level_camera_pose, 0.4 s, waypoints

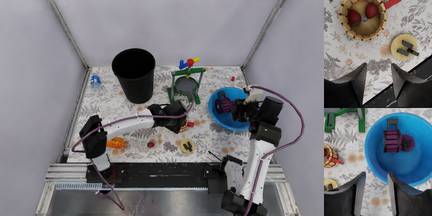R 334 685 402, -14 51 85, 99 0 17, 39. L 63 821 377, 39 85 36, 80 -12 -59, 41. Camera 961, -1 86 51, 100 1 0
R584671350486551585599500517039 L516705344539585536580488441041

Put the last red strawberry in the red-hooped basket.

R584671350486551585599500517040 L499705333513588546598496479047
